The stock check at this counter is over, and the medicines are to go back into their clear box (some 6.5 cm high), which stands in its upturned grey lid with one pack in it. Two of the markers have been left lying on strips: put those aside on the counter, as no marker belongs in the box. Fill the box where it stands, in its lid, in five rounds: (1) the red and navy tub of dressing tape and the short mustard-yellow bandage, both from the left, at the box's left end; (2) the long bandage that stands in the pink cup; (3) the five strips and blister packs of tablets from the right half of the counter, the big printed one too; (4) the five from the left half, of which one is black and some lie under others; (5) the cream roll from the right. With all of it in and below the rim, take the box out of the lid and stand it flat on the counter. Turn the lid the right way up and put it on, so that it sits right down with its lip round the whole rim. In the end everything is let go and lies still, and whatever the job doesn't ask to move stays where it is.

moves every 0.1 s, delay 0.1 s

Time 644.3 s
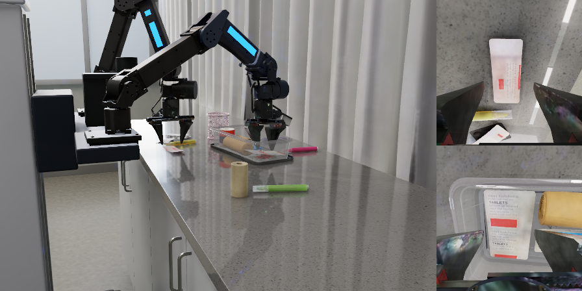C512 R536570568505599490453511587074 L460572599499600500412499453068

R500473503
R498462504
R498458504
R498474501
R497490499
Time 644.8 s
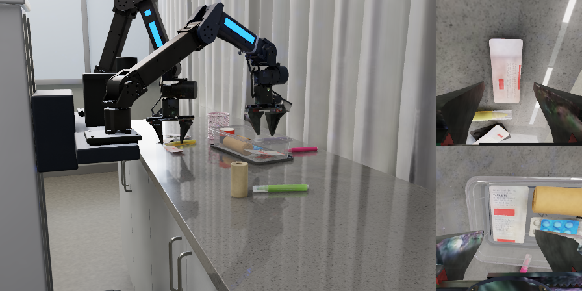C512 R536558569506599491453511588074 L460572599499600500412499453068

R499498498
hold
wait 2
L501503499
L502506499
L503508499
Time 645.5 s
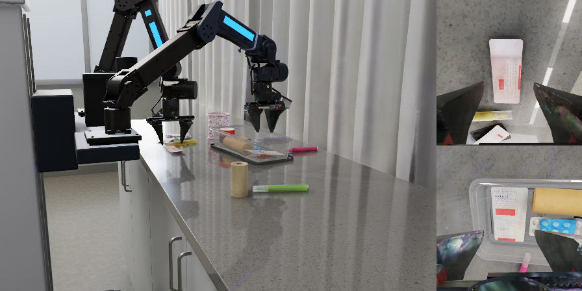C512 R535557569506599490453512587074 L460572599499600500412499453068

L503507499
L503507499
L503507500
L502508500
L501508500
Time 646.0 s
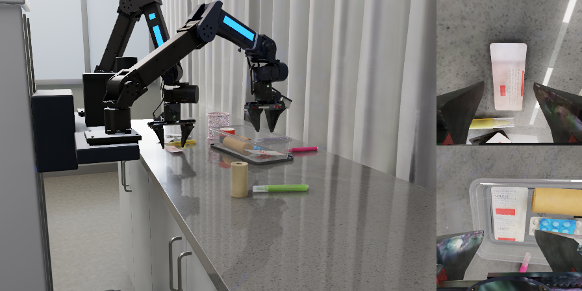C512 R536557569506599490453512587074 L461575599499600500412499453068

L500507500
L501507500
L501508500
L500500500
L500500500500500500500
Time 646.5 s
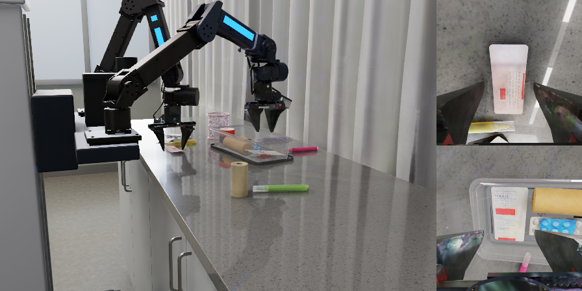C512 R536556569506599490453512587074 L461577599499600500412499453068

hold
hold
L499502500
L499503500
L499502500500500500460
L499502500500500500460
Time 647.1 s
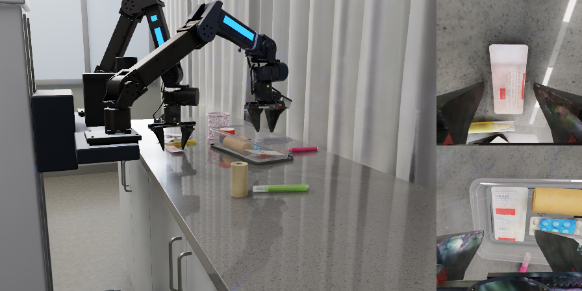C512 R536556569506599490453512588074 L462577599500600502412501453055

L497502499499500501473
L496501499499500502485
L496501499499500502485
L495501499499500502485
L496483499
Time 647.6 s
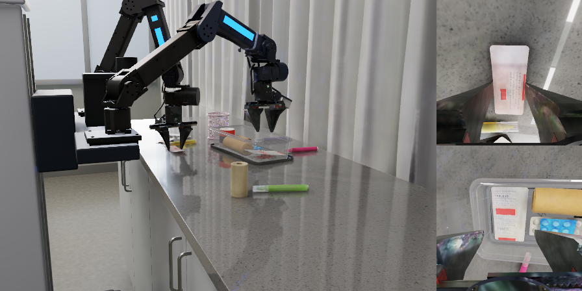C512 R536556569506599490453512588074 L463577599501600502412501452043

L496464499
L500470501
L501488501
L499498502
L503498501
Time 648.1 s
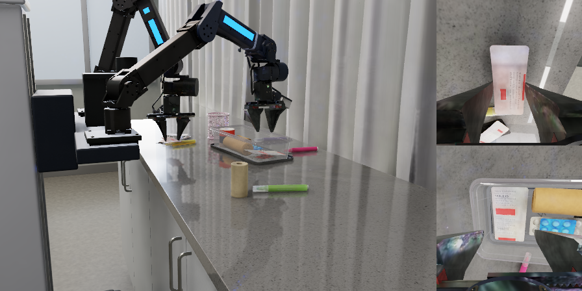C512 R536556569506599490453512588074 L460569599497600500412497453043

L504498501
L504498501
L503498501
L502498501
L502499501
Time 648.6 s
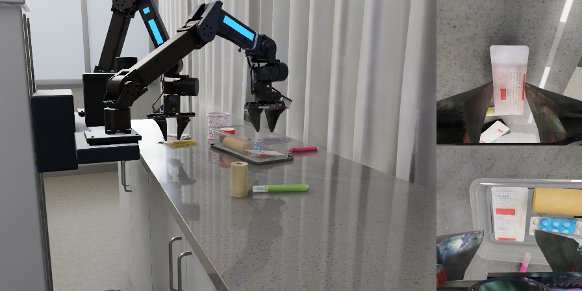C512 R536556569506599490453512588074 L461569599498600500412498453043

hold
hold
hold
hold
R496496490504498496500 L512491498500500498490
R493491479507497491500 L524483497501501496490
